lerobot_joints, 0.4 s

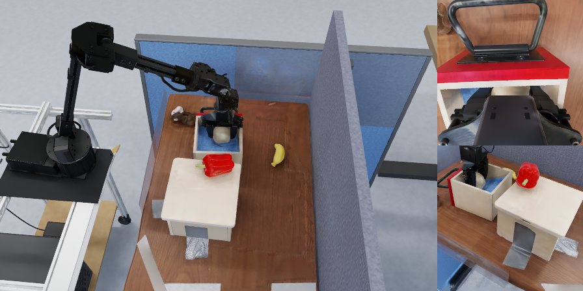R joints 20 21 8 2 59 -76, 335 123 63, 0 1 -100, 99 10 0, 45. Camera 430 -474 834, -10 58 -81, 99 16 -1
{"j1.pos": 19.8, "j2.pos": 20.9, "j3.pos": 8.3, "j4.pos": 1.6, "j5.pos": 58.9, "j6.pos": -76.0, "grip.pos": 80}

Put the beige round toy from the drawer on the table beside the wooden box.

{"j1.pos": 19.3, "j2.pos": 19.3, "j3.pos": 7.2, "j4.pos": 1.6, "j5.pos": 61.0, "j6.pos": -76.1, "grip.pos": 0}
